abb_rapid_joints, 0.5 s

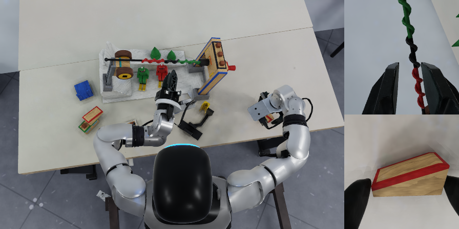R joints -52 -66 37 40 -18 -34 78, 282 -313 20, -1 1 -100, 92 39 0, 76. L joints -74 42 -88 -21 85 70 -55, 361 23 192, 98 -19 -1, 8 46 -88, 24. Camera -32 36 1013, 31 -1 -95, -4 -100 0
T_ROB_R: MoveAbsJ [-51.5,-66.3,37.4,40.0,-18.2,-34.4,77.7], vmax, fine, tool0;
T_ROB_R: g_MoveTo 76.4;
T_ROB_L: MoveAbsJ [-74.0,41.9,-87.6,-21.0,85.1,70.3,-54.8], vmax, fine, tool0;
T_ROB_L: g_MoveTo 23.8;

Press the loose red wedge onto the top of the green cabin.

T_ROB_R: MoveAbsJ [-51.1,-65.9,37.7,39.9,-18.5,-34.3,77.3], vmax, fine, tool0;
T_ROB_R: g_MoveTo 49.9;
T_ROB_L: g_MoveTo 25.0;
